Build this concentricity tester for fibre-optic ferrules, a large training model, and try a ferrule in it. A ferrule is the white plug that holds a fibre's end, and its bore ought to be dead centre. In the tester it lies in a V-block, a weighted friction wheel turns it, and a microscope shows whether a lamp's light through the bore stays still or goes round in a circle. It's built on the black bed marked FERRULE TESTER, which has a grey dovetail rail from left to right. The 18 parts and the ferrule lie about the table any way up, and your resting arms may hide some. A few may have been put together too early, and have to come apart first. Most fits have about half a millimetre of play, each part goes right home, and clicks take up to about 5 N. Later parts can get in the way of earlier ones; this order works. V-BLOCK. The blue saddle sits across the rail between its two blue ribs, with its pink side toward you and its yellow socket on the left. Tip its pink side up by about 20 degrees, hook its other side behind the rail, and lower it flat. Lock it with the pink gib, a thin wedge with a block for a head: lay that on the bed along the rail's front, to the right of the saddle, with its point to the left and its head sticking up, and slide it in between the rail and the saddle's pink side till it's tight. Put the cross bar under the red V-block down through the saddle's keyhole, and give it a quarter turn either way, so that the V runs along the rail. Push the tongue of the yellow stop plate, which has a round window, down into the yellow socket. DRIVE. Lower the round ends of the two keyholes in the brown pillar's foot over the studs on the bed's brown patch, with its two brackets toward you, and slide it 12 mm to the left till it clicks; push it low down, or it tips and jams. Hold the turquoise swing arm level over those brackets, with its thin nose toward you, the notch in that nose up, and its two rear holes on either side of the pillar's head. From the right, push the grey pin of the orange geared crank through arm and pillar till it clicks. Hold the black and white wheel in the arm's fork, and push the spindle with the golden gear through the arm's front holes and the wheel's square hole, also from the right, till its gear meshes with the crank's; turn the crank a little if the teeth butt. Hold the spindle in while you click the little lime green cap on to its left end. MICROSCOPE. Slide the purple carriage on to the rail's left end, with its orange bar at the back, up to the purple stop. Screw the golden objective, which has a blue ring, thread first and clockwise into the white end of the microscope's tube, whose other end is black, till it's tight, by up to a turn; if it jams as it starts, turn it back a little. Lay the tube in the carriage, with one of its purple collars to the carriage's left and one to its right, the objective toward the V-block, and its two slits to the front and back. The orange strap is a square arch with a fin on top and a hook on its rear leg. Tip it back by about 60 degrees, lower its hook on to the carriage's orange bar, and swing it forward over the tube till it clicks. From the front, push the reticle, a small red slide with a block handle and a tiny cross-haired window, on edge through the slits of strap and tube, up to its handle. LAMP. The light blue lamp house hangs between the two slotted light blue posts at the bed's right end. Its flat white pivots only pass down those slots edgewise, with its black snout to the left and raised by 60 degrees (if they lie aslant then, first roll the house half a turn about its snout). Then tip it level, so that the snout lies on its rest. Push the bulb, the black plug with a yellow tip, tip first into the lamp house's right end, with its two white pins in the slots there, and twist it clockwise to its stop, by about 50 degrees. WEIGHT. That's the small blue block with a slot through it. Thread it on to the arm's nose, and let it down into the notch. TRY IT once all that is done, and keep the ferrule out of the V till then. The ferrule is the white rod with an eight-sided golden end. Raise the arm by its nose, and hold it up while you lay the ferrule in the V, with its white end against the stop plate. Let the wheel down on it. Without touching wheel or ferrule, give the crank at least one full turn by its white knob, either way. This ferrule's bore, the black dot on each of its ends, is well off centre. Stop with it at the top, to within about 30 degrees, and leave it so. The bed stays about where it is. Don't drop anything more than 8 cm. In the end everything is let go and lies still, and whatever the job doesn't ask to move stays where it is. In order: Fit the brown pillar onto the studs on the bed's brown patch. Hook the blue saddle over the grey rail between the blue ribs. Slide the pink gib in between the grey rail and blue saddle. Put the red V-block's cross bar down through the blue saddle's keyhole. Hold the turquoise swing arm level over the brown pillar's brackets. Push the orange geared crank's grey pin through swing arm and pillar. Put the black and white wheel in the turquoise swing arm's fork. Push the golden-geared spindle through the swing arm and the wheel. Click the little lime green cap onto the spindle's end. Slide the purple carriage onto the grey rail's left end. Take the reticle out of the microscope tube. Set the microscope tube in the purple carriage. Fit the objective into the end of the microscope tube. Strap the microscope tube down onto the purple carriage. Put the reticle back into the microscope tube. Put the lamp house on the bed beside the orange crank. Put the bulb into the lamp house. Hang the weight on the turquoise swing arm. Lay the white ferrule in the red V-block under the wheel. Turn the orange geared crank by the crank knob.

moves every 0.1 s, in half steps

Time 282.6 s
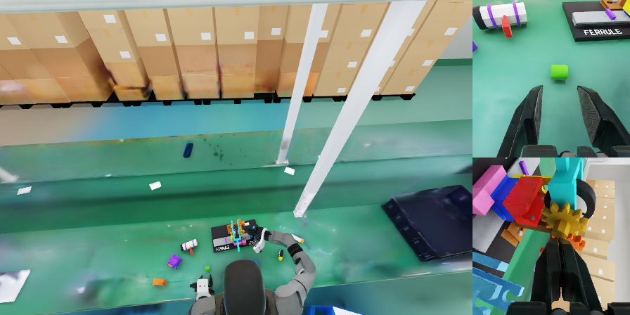C549 R511757345412534534468406510000e571726294 L464778298494548587600498508035e447728226

hold
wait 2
L494476511505514496500
L490452522511530492500
L491440529514540491500
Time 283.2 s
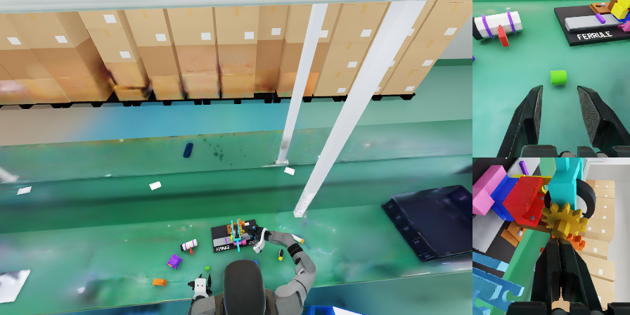C549 R511757345412534534468406510000e571726294 L463774299506547588600497495035e443724227

L496444529514540491500
L499458522511540497500
L499468520509540500500
L492482514507540504500
